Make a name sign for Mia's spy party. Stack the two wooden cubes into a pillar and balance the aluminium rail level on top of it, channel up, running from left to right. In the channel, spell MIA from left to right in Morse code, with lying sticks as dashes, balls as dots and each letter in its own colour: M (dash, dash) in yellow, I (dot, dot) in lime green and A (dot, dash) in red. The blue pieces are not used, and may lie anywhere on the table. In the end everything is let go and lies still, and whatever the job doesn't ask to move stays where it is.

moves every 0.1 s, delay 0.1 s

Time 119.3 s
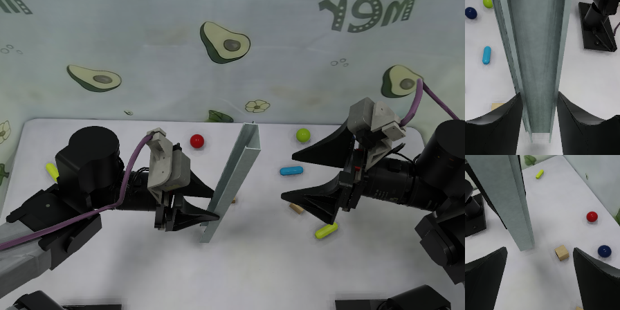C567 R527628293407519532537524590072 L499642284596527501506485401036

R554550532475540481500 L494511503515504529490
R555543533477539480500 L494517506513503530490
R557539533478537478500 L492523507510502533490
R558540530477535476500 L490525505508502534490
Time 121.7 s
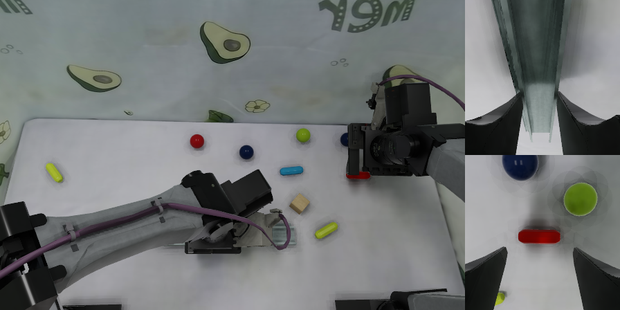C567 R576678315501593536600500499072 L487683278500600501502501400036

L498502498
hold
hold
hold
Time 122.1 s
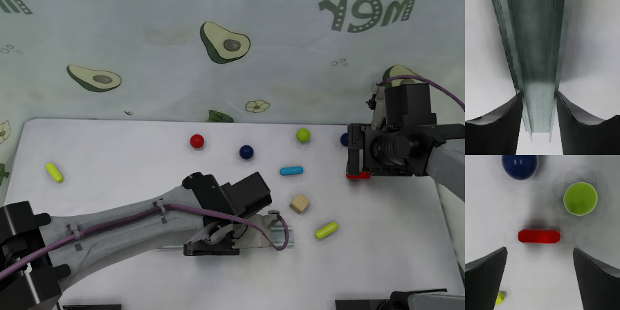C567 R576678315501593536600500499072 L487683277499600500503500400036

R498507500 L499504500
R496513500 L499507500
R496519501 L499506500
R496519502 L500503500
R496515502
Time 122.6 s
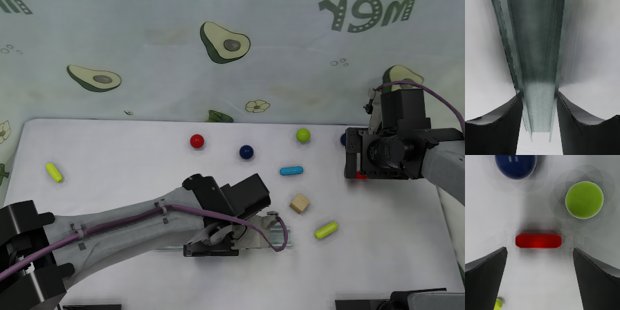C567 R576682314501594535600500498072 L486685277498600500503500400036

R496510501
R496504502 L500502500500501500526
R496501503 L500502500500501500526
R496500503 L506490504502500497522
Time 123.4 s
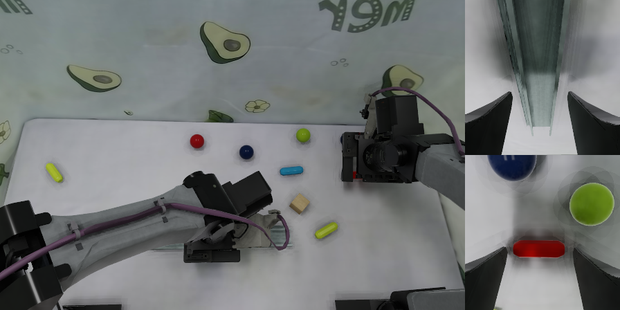C567 R576686314501594535600500498072 L487681278498600500503500400060

R498499502501499501460 L504451529512481492500
R499499502501500501460 L498466540515470492495
R499499501501500500460 L495479547517463491495
R500484507504500501460 L495484553520459489500
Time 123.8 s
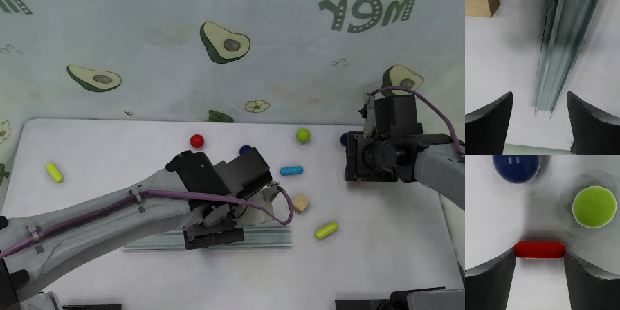C567 R575686315501593536600500498051 L487672283501600507517506402059

R501468514507501501460 L496484555521457487500
R493452508506501501490 L495484554521456486500
R485439506507502502490 L493485553521456485500
R465450488505503502490 L492486552521457484500
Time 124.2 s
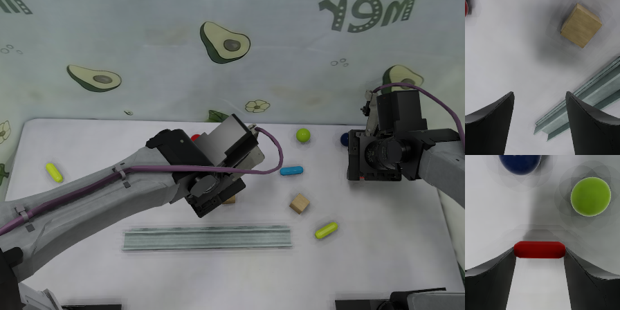C567 R574680313501594534600500499051 L488671302507595531561521424056

R450466472502504502490 L489488551520457483500
R439480457499504501490 L489488551520457482500
R437486452499505500490 L488489551520458481500
R435485452502506500490 L488492547518461482500
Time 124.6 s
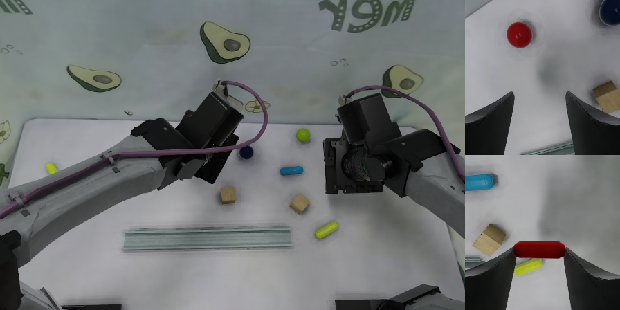C567 R557671301499595531600499504051 L488669319507584554590518461056

R435482454505506501490 L487496542515465484500
R441480465508507503490 L488509531511473488500
R445479475510508504490 L489519522508479491500
R465498487508509503490 L489521511504487496500
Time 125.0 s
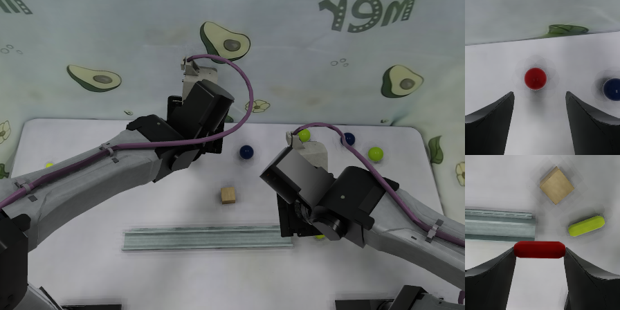C567 R535669282499595531599497510051 L488669332502572569600504493056

R480515496506509502490 L489519506501492499500
R493522503504508502490 L491509505501495500500
R503525501502505499490 L492502505501496501500
R505515501501503498490 L493499505501496501500
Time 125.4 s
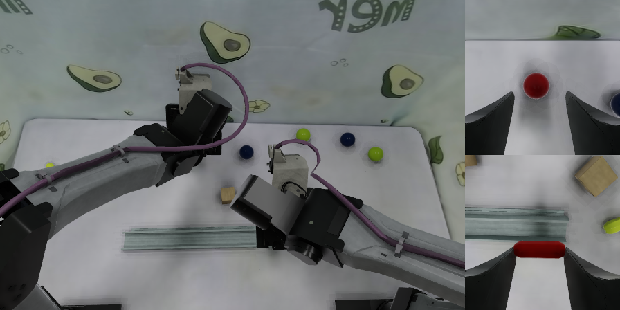C567 R527673280498593536600501504051 L487675333500572570600501499056

R504506502 L494498505501497501500
R502501502 L494498505501497501500
R502500502 L494498505501497501500
R502500502 L495498505
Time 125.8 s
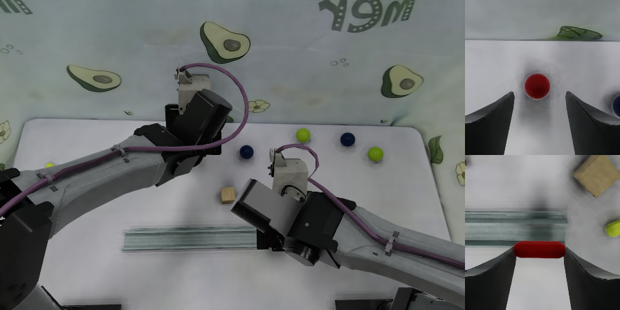C567 R528676280499594535600500503051 L486675333499572570600501500056

R502500502 L497497504
R502500502 L499497502
L501496502
L502496502
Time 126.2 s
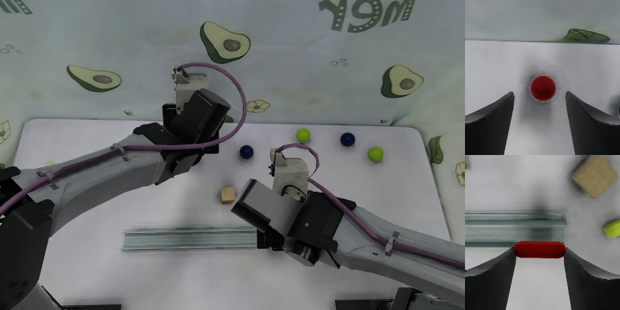C567 R528676280500593536600500502051 L485676334497572570600503502056

L502496502
L502497502
L501498501
hold
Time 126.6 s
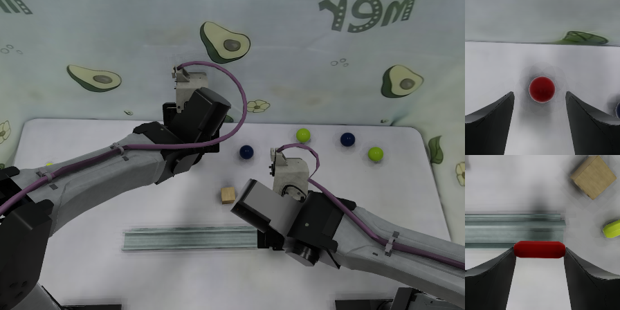C567 R528676280500593537600499502051 L485675334497571570600502503056

hold
R498507498 L501507501
R497514497500498500490 L501516502
R498520496 L500525502
R500521496 L498531499
R500516497 L495530494
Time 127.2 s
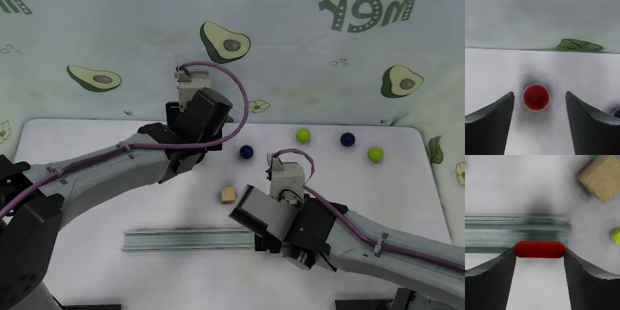C567 R527681280499593537600500503051 L487678336498569572600500503056

R501511498 L494526492497501502500
R500505499 L494518492
R500502500 L495513493
L495512493
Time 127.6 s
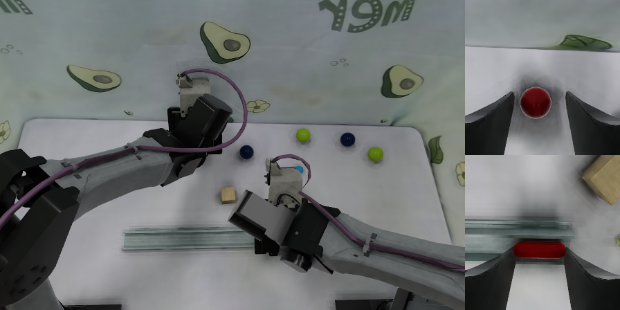C567 R527684279500593537600499504051 L486682336498570572600500503056

L496511493
L496512493
L495512493
R499500500500500500522 L496510494498501501460
R499500500500499500522 L498506496499501501460
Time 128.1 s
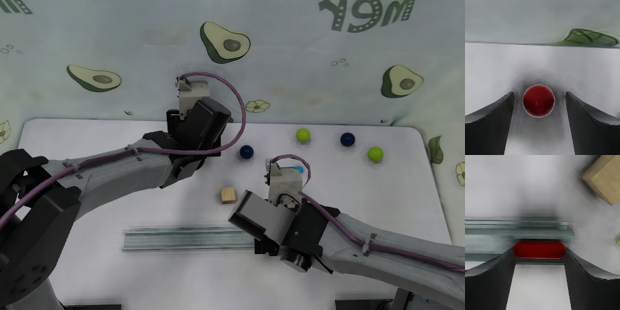C567 R527684279500593537600499504052 L485684335497570571600501503047

R493486503502499503519 L501502498500501500463
R487472507503499506500 L501502499499501500469
R494454511503500506500 L505485504502501498469
R499438517503501507500 L509467509504501496469
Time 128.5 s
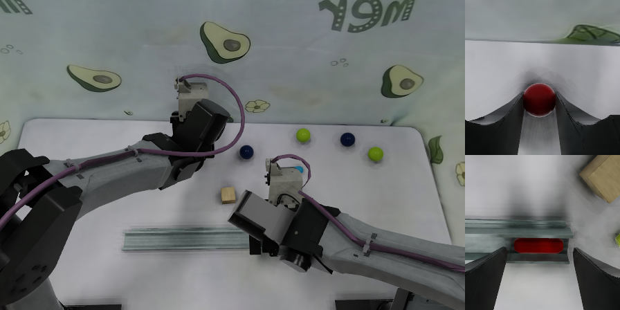C567 R528682279501593536600498504072 L485685335497570571600501503033

R519444529502502507482 L512450502503501496490
R537458539501503506482 L515433496502501494490
R555478543500502503490 L525431479500500491490
R561491543500500503500 L535440463496500489490
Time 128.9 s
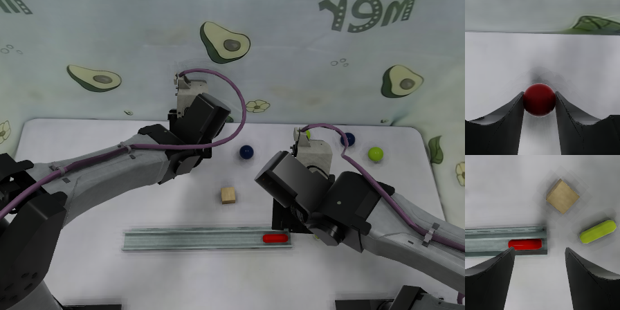C567 R537669289500592538600502494054 L484678332494575566600506502033

R562496544502497502500 L544464443491500490490
R563499543503494501500 L546481433487498490490
R561497545506490500500 L548484431487496490490
R561497545507488499500 L551481433489494489490
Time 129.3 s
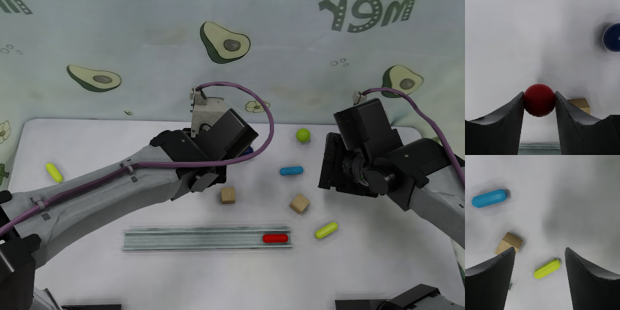C567 R559667307502590543599505484054 L492673310495585552600507498033

R558500542507484497500 L553481437491493491490
R555500543508482495500 L550487438490493494490
R541505537508482495500 L541502451492493495490
R529510532507483496500 L532513464495493495490
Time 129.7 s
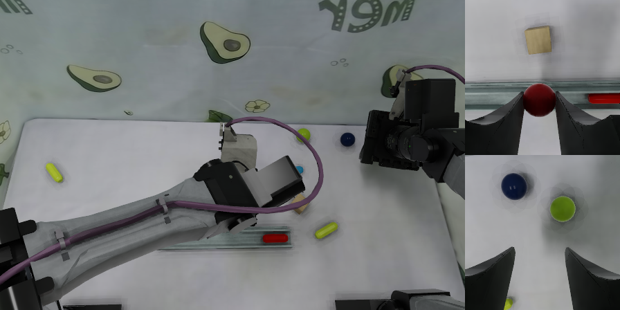C567 R581670321504587550599502488054 L506670288496591541600505498033

R513512520505486498500 L519515480497493496490
R503515509502490500500 L511514490499495497490
R499510501501493501500 L508506497501496497490
R499506498500495501500 L504502497
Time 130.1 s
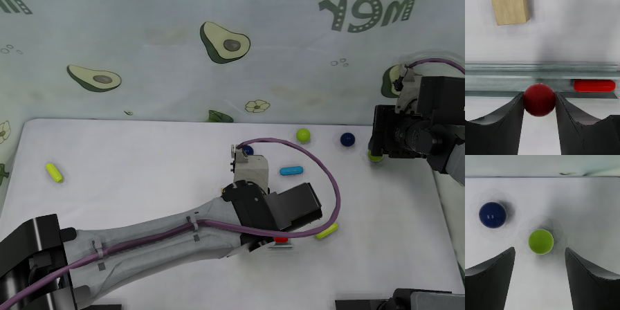C567 R587674328502584555600499498054 L511676282496593537600504502033

R499501499500496501500 L503500497
R499499500500497502500 L503499497
R499499500500497502500 L503499497
R499499501500497502500 L502499498
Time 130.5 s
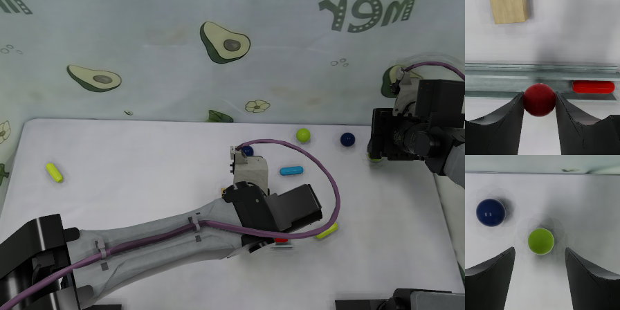C567 R587676327501584554600499500054 L512677281496593537600503504033

hold
hold
hold
hold
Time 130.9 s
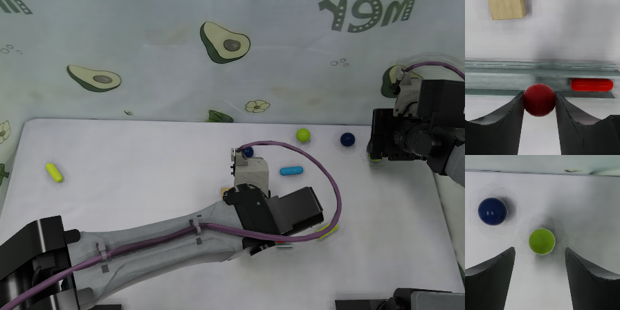C567 R586676327499584554600500502054 L512677281496593537600502504033

hold
hold
R501498501
R501498501
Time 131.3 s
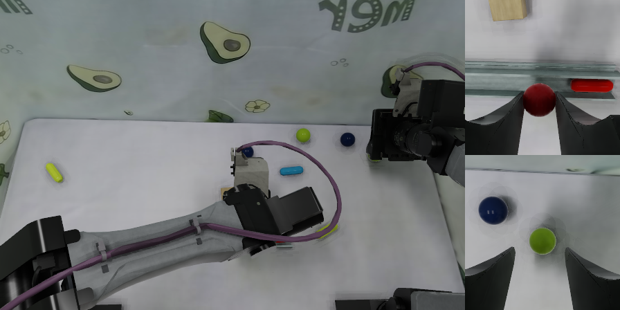C567 R586676327498584554600500502054 L512677281496593537600503504033

R501498502
R500498502
R500498502
R501505502 L503501497
R501513502 L507502494
R501520502 L507508494
R501527497 L506514497
R500528491 L503516500
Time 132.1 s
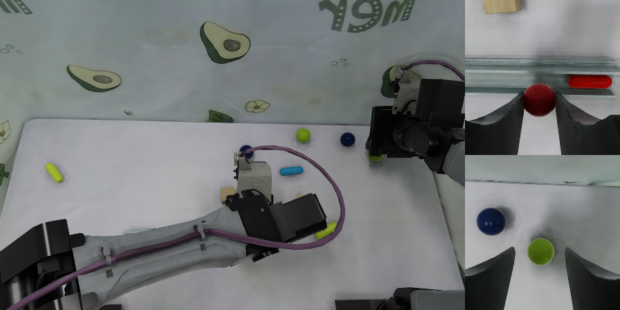C567 R587678330499582557600500502054 L514678279497593538600502503033

R500524489497500500500 L498518500
R500516490 L497513500
R500511491 L498508500
R500510491 L499504500
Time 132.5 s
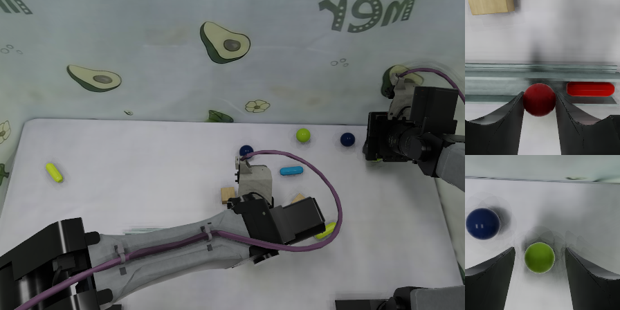C567 R587682330499583556600500502054 L514682279497592538600502504033

R500509492 L499503500
R499509492 L499503500
R499509492 L499503500
R499508493498500500460 L499503500499500501523
R500505496499500500460 L499502500499500500523
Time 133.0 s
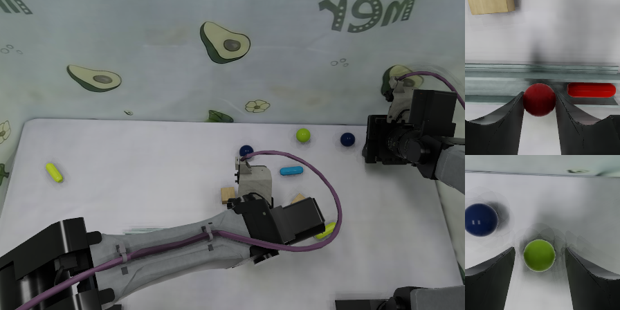C567 R587684328499583555600500502046 L514682279496593538600502504033

R500502499499500500463 L505485503501500497520
R500502499499500500468 L512469505502500494500
R500486506503500500468 L509452506502501494500
R501471513506500499468 L507436506502501494500
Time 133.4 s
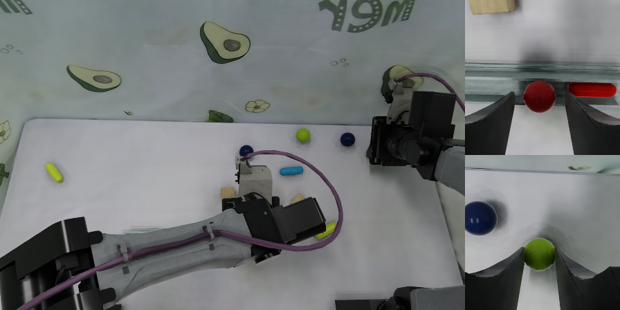C567 R587684328499583555600500502033 L514681279496593537600503504054

R495452509505501500490 L488440510498506497519
R490434507505501501490 L473450514496512499519
R473427499504502503490 L448471519490519503511
R455432488501504505490 L430487521486525506500
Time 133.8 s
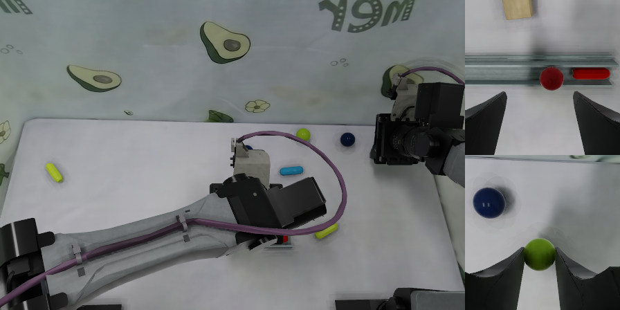C567 R585676324498587550600501503033 L508668282496593536600505499073

R440453475497505505490 L420495519484529506500
R435468471495507505490 L421495518484532503500
R433478470496507504490 L425491519487532497500
R433481472497508503490 L428490521489532493500
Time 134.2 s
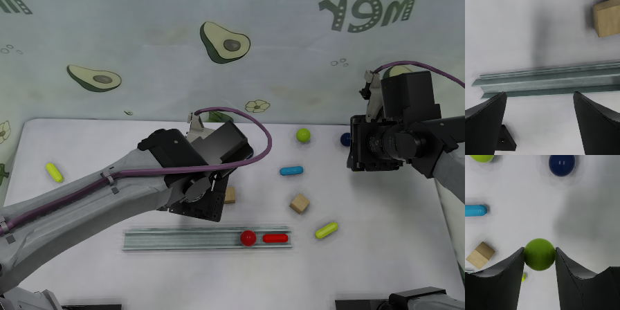C567 R565666312493592539600505507033 L481668291492598520597512480073

R433480472500507502490 L428490522492530490500
R432480473501507501490 L429491522495530488500
R431484473501507500490 L430492523499529486500
R431487473502508499490 L432491524503529485500
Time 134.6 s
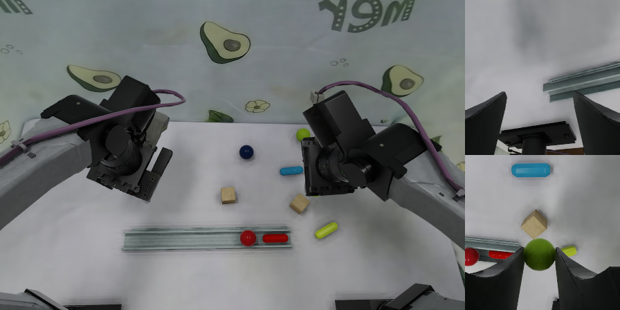C567 R542664299492595531599505510033 L453667299500599510593504462073

R430488472504509499490 L432491526508529485500
R429487472506510499490 L432491527512529486500
R431495474507511500490 L435495528516530487500
R434503476508512501490 L438498531519530489500
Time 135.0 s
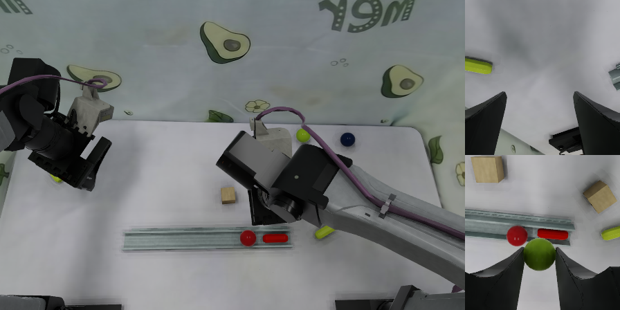C567 R522664287497596528599500512033 L429667305512599510586495450073

R449518482508512501490 L453512530518527491500
R461528489508511502490 L467523528517524493500
R476523499508510503490 L487523519512519494500
R489517502506507502490 L500521506506513494500
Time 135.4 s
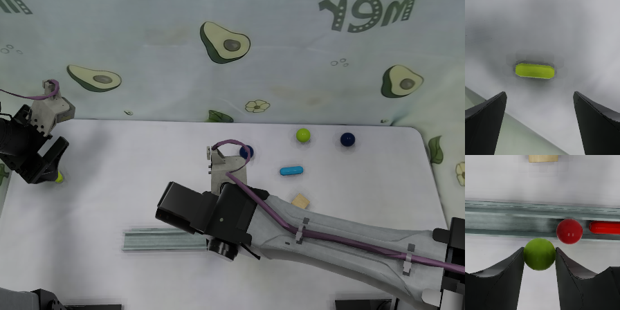C567 R502673278500595532600498507033 L408674314521595522573499432073

R498507504505505501490 L506510503504509495500
R500502503504504500490 L506502503504505495500
R500499503504503500490 L505498503504503495500
R499498503504502500490 L505498503503502495500
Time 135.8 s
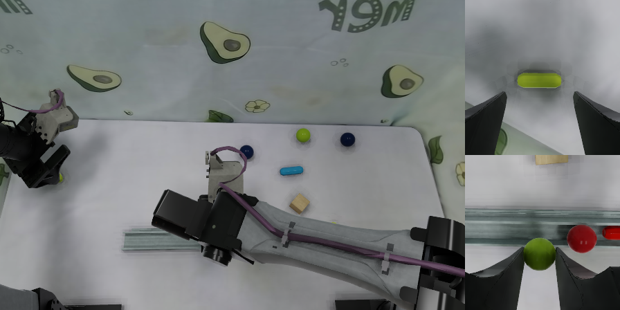C567 R501676278500594534600499503033 L407679314524595522568500427073

R499498503504502500490 L505497503503502496500
R499498503504502500490 L505497503503502496500
R499498502503502500490 L504497503503501496500
L502497502502501497500
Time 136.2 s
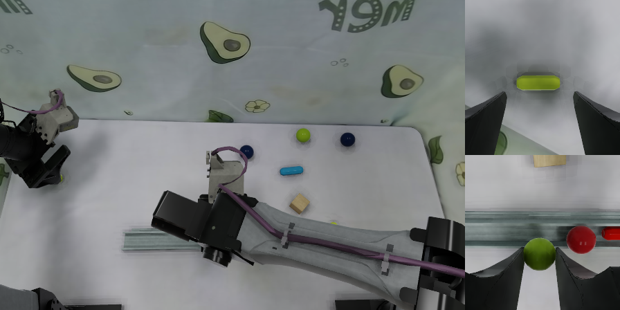C567 R501676278500594535600499502033 L408679315526594522567499426073

L501498501
L501498501
hold
hold
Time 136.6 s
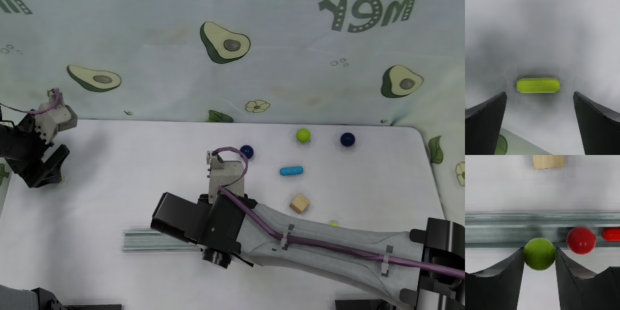C567 R501676279501593537600499501033 L408678315529593523567498425073

hold
R499506500
R498513500
R499517500
R504519498
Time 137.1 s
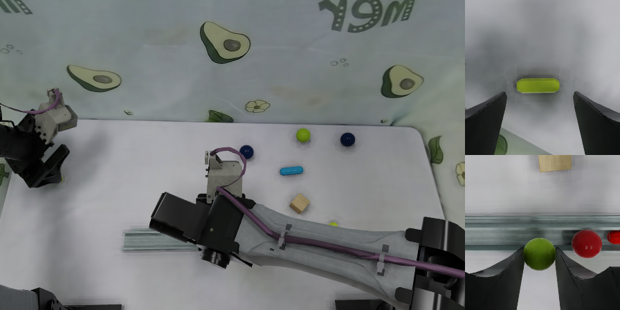C567 R499678279499593538600501501033 L408678315529593523567498425073

R504513498
R503507498
R502504499
R502503499
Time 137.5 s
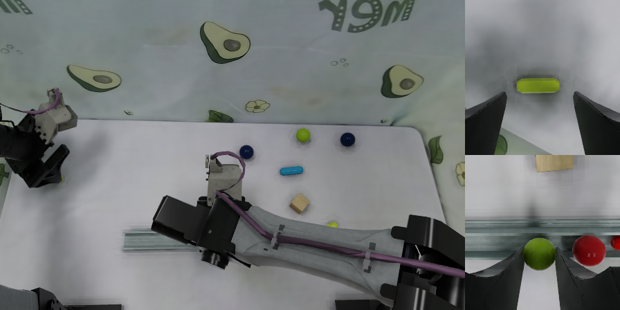C567 R500681279500593537600499501033 L408678315529593523567498425073

R502503499
R503503499
R502503499499499499522
R502502499499499499522
R495486502501499503519
R488470504502499506500
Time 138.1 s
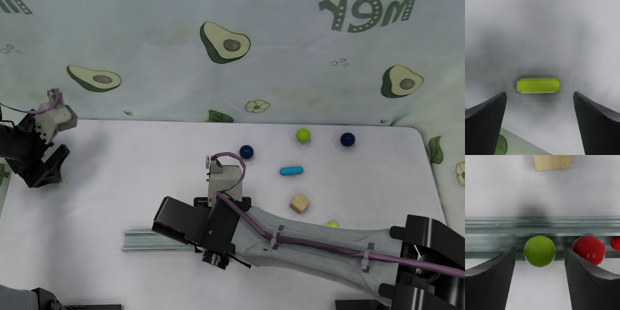C567 R500682279501593537600499501053 L408678315529593523567498425073

R491451505502498506500
R492434506501497506500
R506439511499490505500
R519453516496483503500
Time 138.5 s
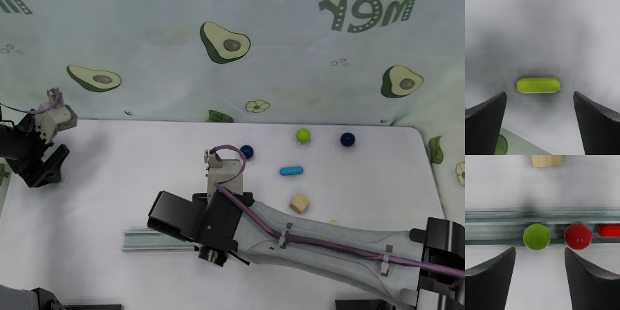C567 R501672279501593537600498502053 L408678315529593524567499425073

R540475521493473500500
R553490522491465498500
R559496521493458499500
R557495520495454501500
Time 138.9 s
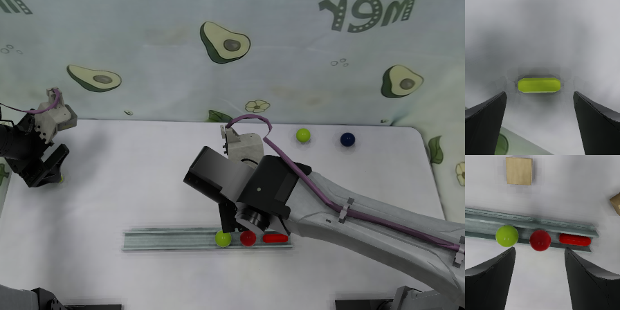C567 R514666287496595530598498521053 L408678315528593524567499425073

R553495520500453504500
R550497520504454506500
R540512515505460506500
R529525511505466505500
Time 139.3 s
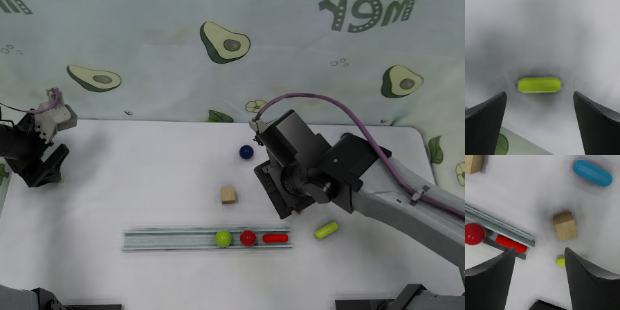C567 R534668296483595527584500554053 L408678315528593524567499425073

R514527503503475503500
R505521497501482502500
R499508498501489503500
R498502498500493503500
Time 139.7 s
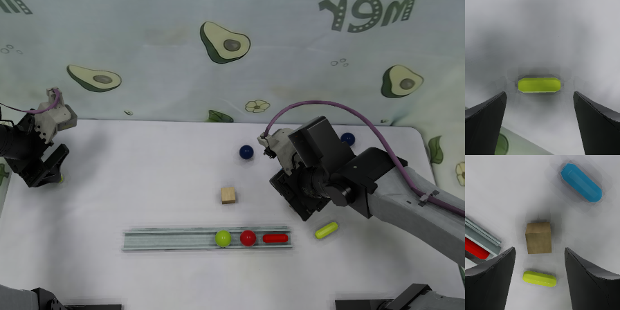C567 R541677298477594526571498571053 L408678315528593524567499425073

R497499499499496503500
R497497499499497503500
R497497500499497503500
R497497500499498503500
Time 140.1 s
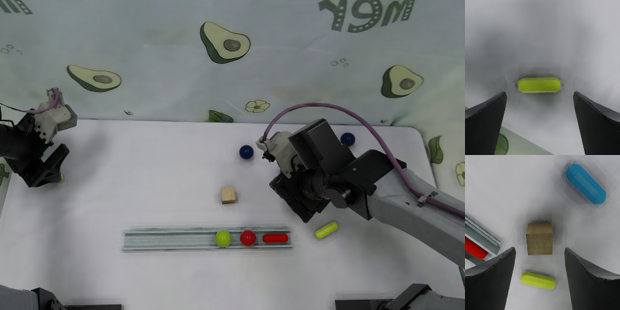C567 R541678297476594525568498573053 L408678315528593524567499425073

R498497500500498503500
R498497500
R499498500
R499498501
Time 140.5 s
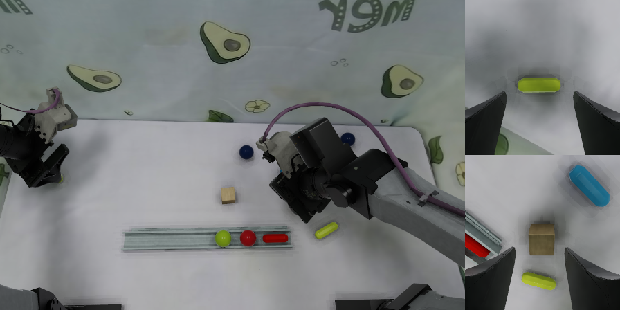C567 R540678297474594523567500574053 L408678315528593524567499425073

R500498501
R500498501
R500498501
hold
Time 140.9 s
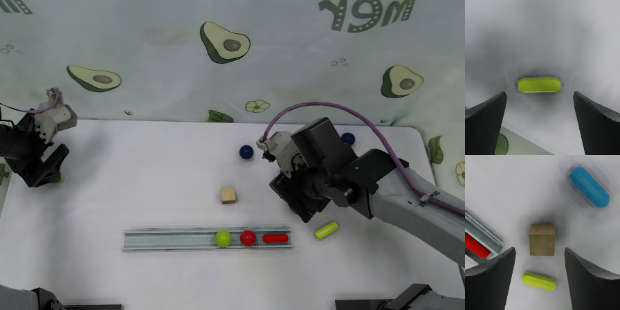C567 R540677297473593524567501574053 L408678315528593524567499425073

hold
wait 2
R501507499 L499506499
R502513500 L497513498
R503519499 L497520497
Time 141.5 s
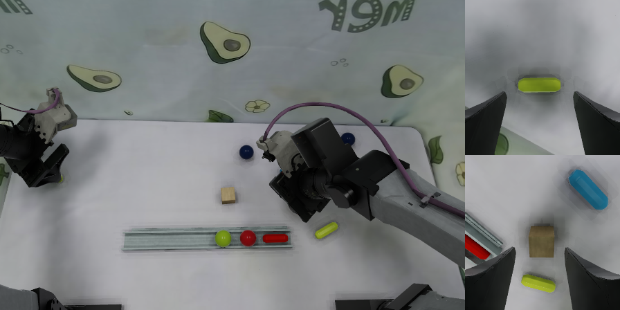C567 R540678298472593525567500574053 L408678315528593524567499425073

R503523498498499498500 L498527494
R503522497497499498500 L501528489496500499500
R503519496497499497500 L502527488495500498500
R502512497497499498500 L502523489495500498500
